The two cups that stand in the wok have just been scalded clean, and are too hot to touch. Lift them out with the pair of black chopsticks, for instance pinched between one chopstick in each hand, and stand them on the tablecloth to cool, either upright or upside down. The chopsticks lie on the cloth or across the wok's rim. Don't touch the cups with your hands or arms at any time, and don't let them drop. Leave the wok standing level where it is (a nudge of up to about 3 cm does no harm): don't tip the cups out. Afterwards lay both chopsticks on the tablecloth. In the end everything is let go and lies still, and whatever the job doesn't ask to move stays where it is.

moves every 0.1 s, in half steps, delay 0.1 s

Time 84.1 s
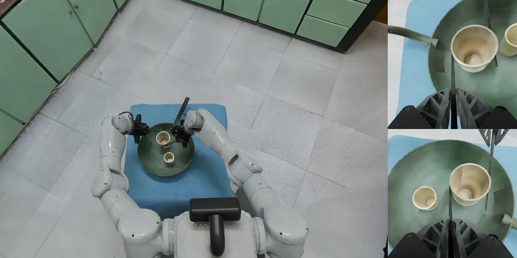C568 R472813362453588494490501599005e544734304 L434814378544587521493527404005e418733289

R501494516 L499512482
R501494516 L499512482
R501492516 L499512482
R501492516 L499512482
R501492516 L499512482
R501494516 L499512482
R501494516 L499512482
R501494516 L499512482
R501492516 L499512482
R501492516 L499512484
R501492516 L499512484
R501494516 L499512484
R501494516 L501510484
R501494516 L501510484
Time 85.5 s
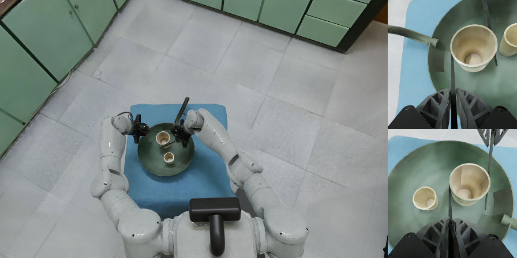C568 R472813362453588494490501599005e545735304 L434814377544587521493527404005e417733288

R501494516 L501510484
R501494516 L501510484
R501494516 L501510484
R501492516 L501510484
R501482516 L501500484
R501472516 L501490484
R505450517 L505466485
R509434516 L509448483
R528422517506504501495 L529436487498506500496
R546420516506506499495 L547434488498508500496
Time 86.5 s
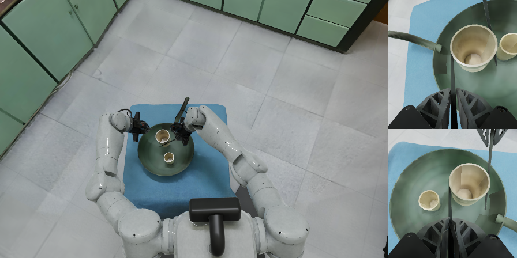C568 R473803362453588494490502600005e550735304 L436804377543588521493526404005e414731286

R560442514506506501495 L563456488498508502496
R567462513506508501495 L569476489496508501496
R567476511504508501495 L567488487496510499496
R567484511504508501495 L569496487496510499496
R571492510504510501495e570498492 L575504488496508501496
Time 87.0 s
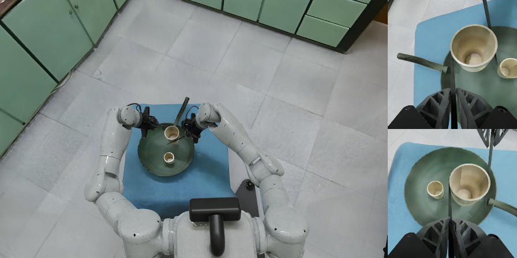C568 R488792361453588496494501600006e567738303 L452794377545587519489527404005e415731286

R576496509504510501495e573494490 L579506487496510501496e514500515
R579498511505508497495 L579506487496510499496e513498516
R577496511505510497495 L577506489498510500496
R575496511504510499495 L577506487498510500496
R575494511504510501495 L577506487496510501496
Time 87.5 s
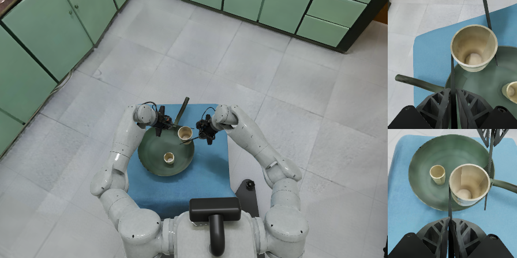C568 R504792360453588498498501600005e581738299 L468794378545588517484526405005e419732290

R577494511504510501495 L579506489496508501496
R575494511504510499495e560484480 L577506487496508499496
R574500509504510499495e558482480 L575512486496510499496
R577508511507508497495 L577518489496510499496
R569510512506508499495 L569520487496508499496
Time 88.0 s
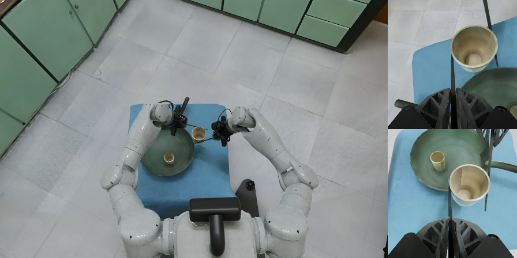C568 R523793358453588500504502600005e594736293 L489795378546588514478526406005e428734295

R555528513504508499495 L553540489496506501496
R544548514504508499495 L540562489e531508509
R533542512504506501495 L527556484e521508506
R520544514 L513560484
R513556518504504499495 L506570489
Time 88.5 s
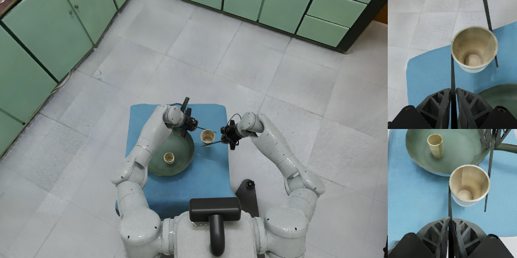C568 R531802357453588502506501600005e598738288 L497804378546588513477526406005e435736298

R508544512 L501560482
R506540511 L499556482
R506546515504504501495 L500560486
R506534511 L501550482
R506518513 L501534482
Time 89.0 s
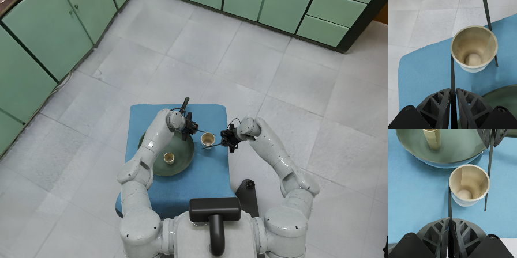C568 R531815357453588502507501600005e595741287 L498816378546588513477526406005e439738298

R505514517504504499495 L502528486
R504516515 L501530484
R504514515 L501528484
R503506509 L501516492
R502500500 L502506498
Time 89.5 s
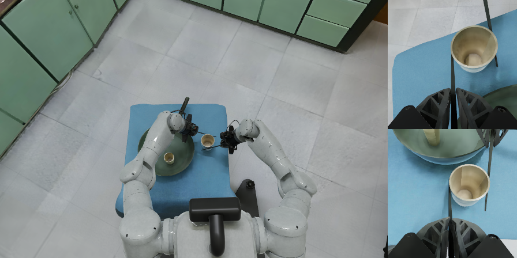C568 R531819357453588502507502600005e593742287 L498821378546588513477526406005e442738299

R503500492 L501502504
R502500488 L501500508
R502500488 L498498510
R502502490 L497498506
R504502490 L499500508
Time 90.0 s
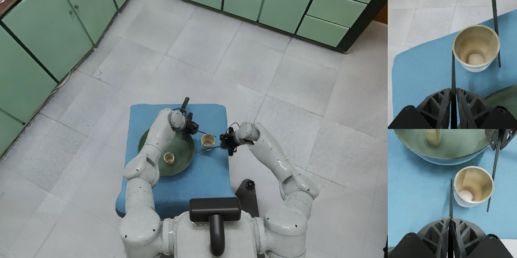C568 R531819355453588504508499600005e595743285 L498821380546588511476524406005e446736302

R504502490 L501500508
R502502488 L500498512
R502500486 L500500512
R504500489 L500500510
R505502495 L499500506
